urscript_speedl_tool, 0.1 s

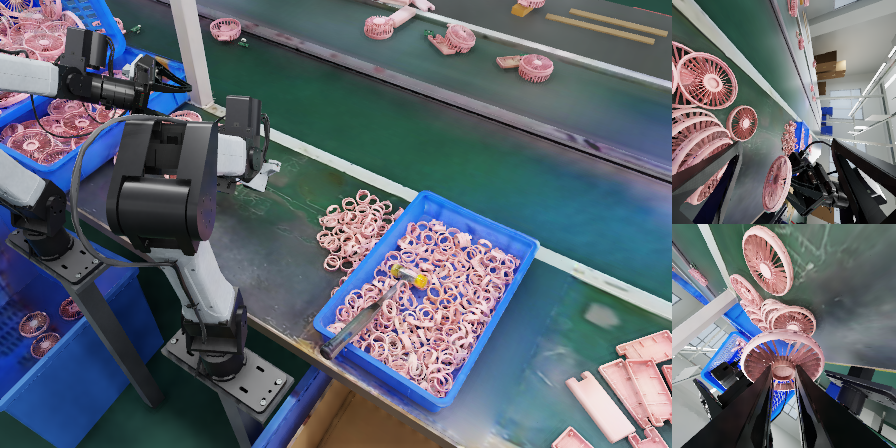R -244 657 732, -54 58 61, -21 60 -77, 25. L -312 612 855, 89 40 22, 42 -91 -6, 97. Camera 775, 0 75 66, 100 0 0

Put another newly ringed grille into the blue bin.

speedl(in_tool([0.071, -0.052, -0.039, 0.43, -0.29, -0.23]), a=5) # right
rq_move(218) # right
speedl(in_tool([-0.028, 0.011, 0.062, -0.28, -0.05, -0.14]), a=5) # left
rq_move(0) # left
